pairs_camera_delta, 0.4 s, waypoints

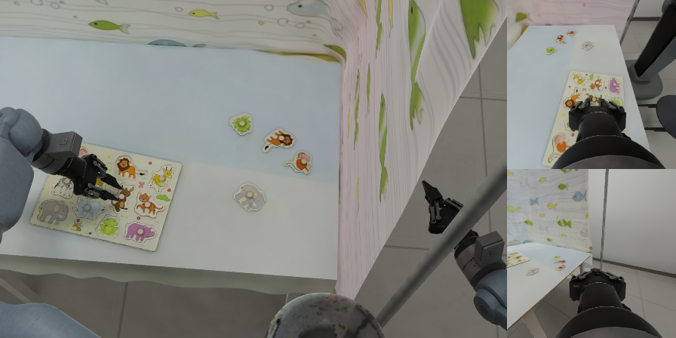R 361 32 1420, -33 -69 65, 94 -31 15, 0. L -305 54 1502, 50 41 77, -11 90 -41, 27. Camera 1425, 0 -41 -91

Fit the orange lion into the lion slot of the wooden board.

R: position x=+0 y=+0 z=+0 rotation rx=-0.1 ry=+0.0 rz=+0.0 | L: position x=+139 y=-64 z=+9 rotation rx=+0.3 ry=-1.4 rz=-2.6 grip=+1
